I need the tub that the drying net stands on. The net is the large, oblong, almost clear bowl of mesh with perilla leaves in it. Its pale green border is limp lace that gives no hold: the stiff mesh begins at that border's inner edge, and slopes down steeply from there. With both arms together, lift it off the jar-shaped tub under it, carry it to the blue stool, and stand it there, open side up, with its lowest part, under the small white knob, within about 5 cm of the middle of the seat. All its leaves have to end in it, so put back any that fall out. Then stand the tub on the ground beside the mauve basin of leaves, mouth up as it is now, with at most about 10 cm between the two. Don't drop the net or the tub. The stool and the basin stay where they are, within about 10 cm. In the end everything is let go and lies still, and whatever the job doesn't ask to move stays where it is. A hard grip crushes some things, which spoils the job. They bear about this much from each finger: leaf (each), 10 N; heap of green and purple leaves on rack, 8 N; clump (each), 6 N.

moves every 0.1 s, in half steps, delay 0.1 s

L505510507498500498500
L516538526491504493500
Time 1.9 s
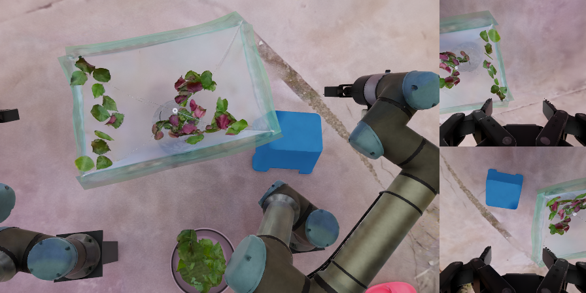C572 R606694359492588547401498488087 L374692330494587548400499490087

L530580552480508485500
L537622576470510476500
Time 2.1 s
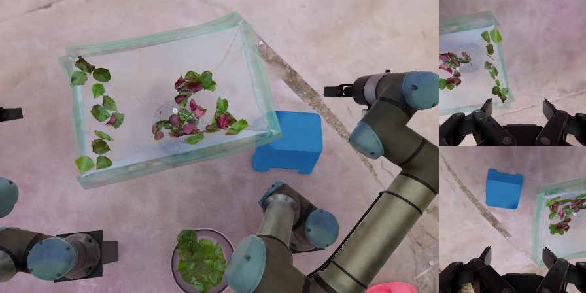C572 R606694359492588547401498488087 L375696333497589545400501492087

L539656587465510469500
L534680586466508460500
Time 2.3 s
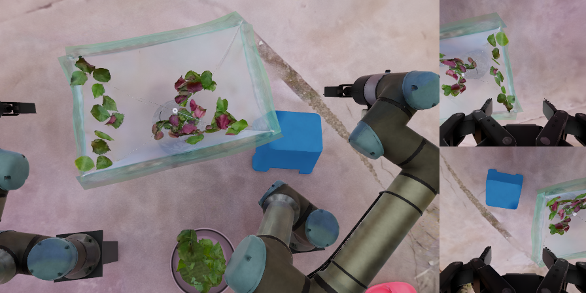C572 R606694359492588547401498488087 L379708340506593536401509495087

L525694579467508452500
L515698565470504448500
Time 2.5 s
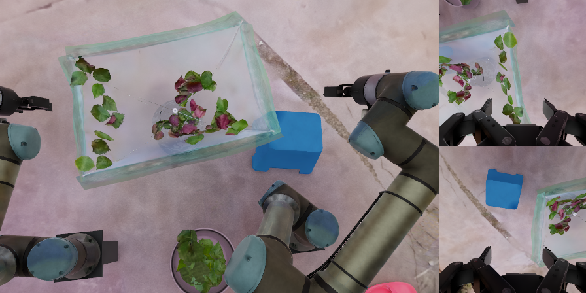C572 R606694359492588547401498488087 L382725348519595525402521496087

L505690550474500445500
L497670533481496448500
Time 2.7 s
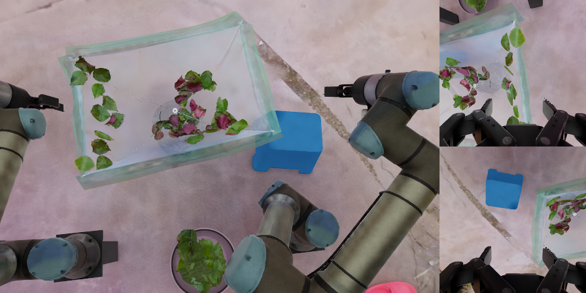C572 R606694359492588547401498488087 L383739353532593518406533495087

L493642521487494453500
L492606511493494465500
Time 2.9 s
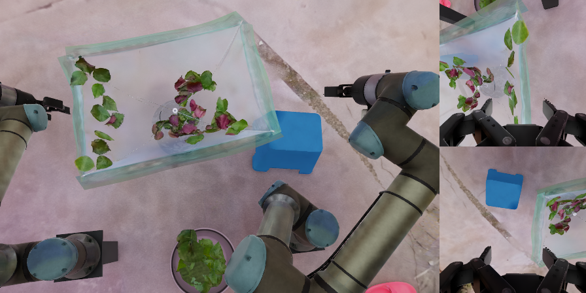C572 R606694359492588547401498488087 L383759357551586511415552490087

L495566505495496478500
L496528501499498490500
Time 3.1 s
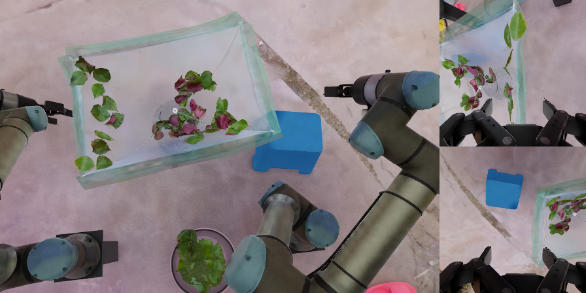C572 R606694359492588547401498488087 L382768358559580511421560487087

L500508500
hold
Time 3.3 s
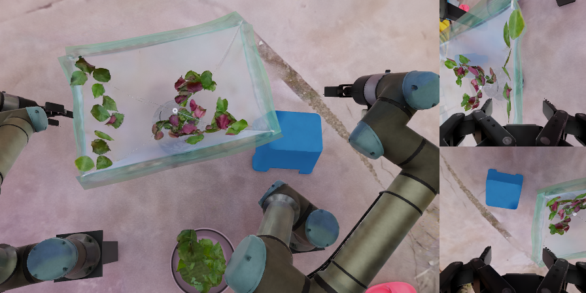C572 R606694359492588547401498488087 L382770358561578510423562487087

hold
hold
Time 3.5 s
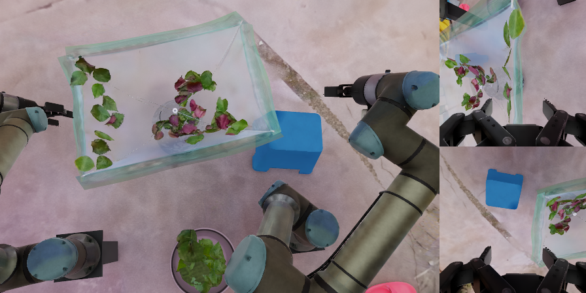C572 R606694359492588547401497488087 L382770358561578511423562487087

hold
R499502504498498502500
R496504517495496505500
R493508535489490510500
R487516554486486514500
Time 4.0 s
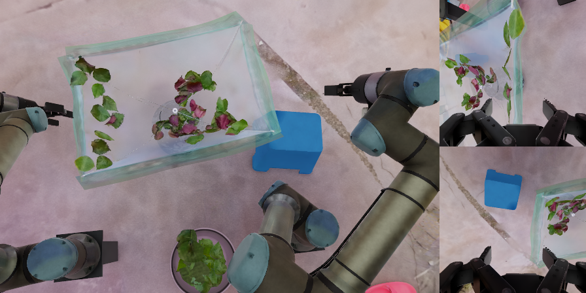C572 R606695360490589545401495486087 L382770358561578511423562487087

R480528574481482521500
R472540587475478524500
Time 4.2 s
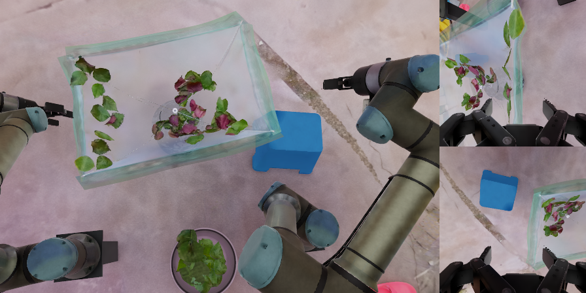C572 R605696366483590540402490482087 L382770358561578511423562487087

R464552600471476526500
R454566605469474527500
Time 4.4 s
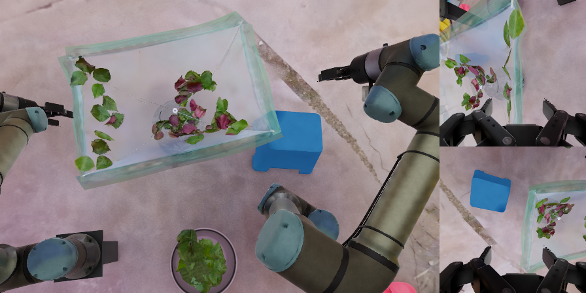C572 R602700374473591531405480477087 L382770358561578511423562487087

R443584611467474527500
R433600609465474527500
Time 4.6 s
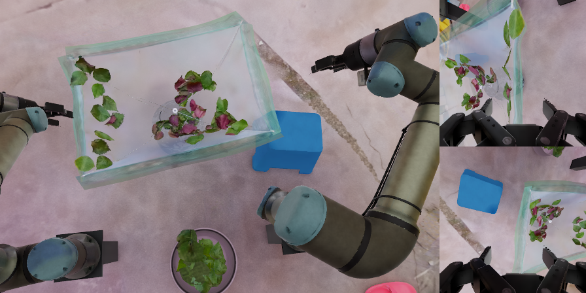C572 R598707384463591519409469471087 L382770358561578511423562487087

R424612604463474525500
R416620595463476523500
